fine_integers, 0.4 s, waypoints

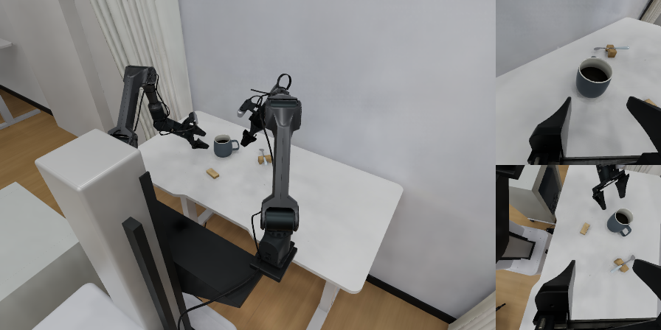R 359 17 250, -12 48 -87, 98 21 -1, 99. L 413 299 93, 59 -57 -57, -69 -72 0, 99. Camera -494 -531 943, 65 42 -64, 54 -84 0
35913,1733,25016,-16995,-20960,-4317,9925,41265,29880,9287,23317,-9389,12117,9926

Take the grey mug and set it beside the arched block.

35930,1746,25036,-17003,-20957,-4327,9980,41010,29536,9711,23122,-9272,12164,9977
